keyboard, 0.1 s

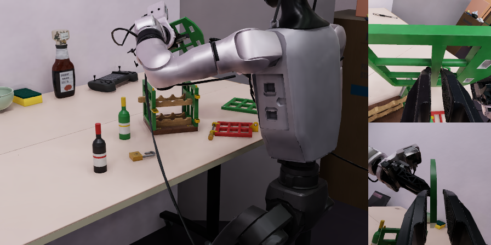R 78 228 1326, -82 -57 1, 18 -26 95, 18. L -14 222 1330, 38 23 90, 88 -40 -27, 10. Camera 466, 0 32 95, 100 0 0

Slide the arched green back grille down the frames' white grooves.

R> a6 r4 x1 L> x10
